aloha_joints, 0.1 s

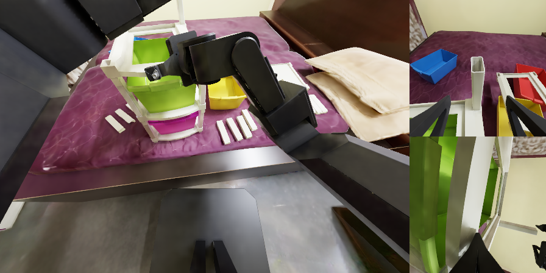R joints -54 2 44 -106 6 59 62, 582 109 408, 76 52 -38, 32 21 92, 0. L joints 91 -11 -77 62 67 61 -40, 840 111 542, 93 18 -32, 20 -98 3, 69. Torso joints 168. Base. Camera 220 26 590, 50 0 -87, 0 -100 0
[1.592, -0.186, -1.345, 1.078, 1.161, 1.058, -0.706, 0.69, -0.947, 0.039, 0.774, -1.844, 0.112, 1.026, 1.079, 0.00, 0.168, 0.000, 0.000, 0.000]

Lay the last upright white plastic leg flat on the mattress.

[1.599, -0.162, -1.354, 1.034, 1.155, 1.063, -0.713, 0.70, -0.924, 0.048, 0.787, -1.826, 0.103, 1.038, 1.080, 0.00, 0.168, 0.000, 0.000, 0.000]
